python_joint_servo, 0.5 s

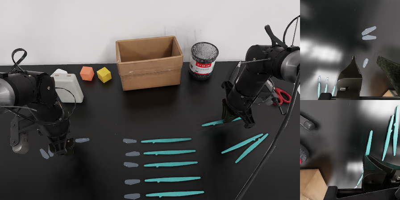R joints 13 116 -81 10 58 85, 376 -192 41, -3 12 -99, -97 -23 1, 6. L joints -11 103 -59 1 51 -118, 307 254 45, -1 0 -100, 94 34 -1, 60. Camera 22 29 593, 61 0 -79, -1 -100 -1
right.servo_j([0.222, 2.033, -1.416, 0.182, 1.018, 1.482])
right.gripper.move(0.006)
left.servo_j([-0.190, 1.795, -1.038, 0.013, 0.893, -2.052])
left.gripper.move(0.060)

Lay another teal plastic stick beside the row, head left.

right.servo_j([0.247, 2.001, -1.407, 0.179, 1.006, 1.687])
right.gripper.move(0.000)
left.servo_j([-0.079, 1.759, -1.012, 0.014, 0.887, -2.030])
